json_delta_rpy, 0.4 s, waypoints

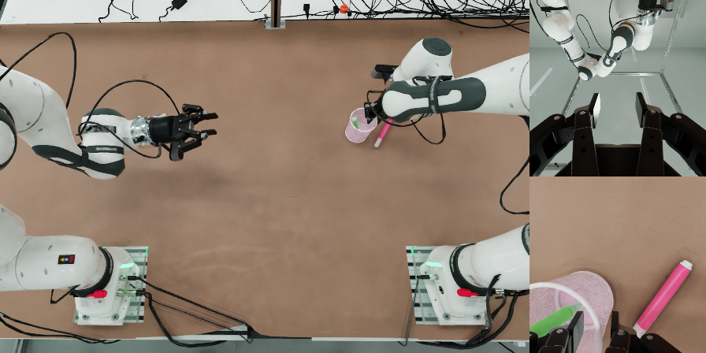R 481 -328 85, 1 12 -99, -1 -99 -12, 29. L 361 179 292, -2 -96 26, 100 -2 0, 46. Camera -48 31 1044, 33 1 -95, 0 -100 -1

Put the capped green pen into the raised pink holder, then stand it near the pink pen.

{"right": {"position": {"x": -2.1, "y": -10.4, "z": 83.3}, "rotation": {"roll": -0.3, "pitch": 0.2, "yaw": 0.1}, "grip": 0.34}, "left": {"position": {"x": -0.1, "y": -0.2, "z": -0.2}, "rotation": {"roll": 0.0, "pitch": 0.0, "yaw": 0.1}, "grip": 0.51}}
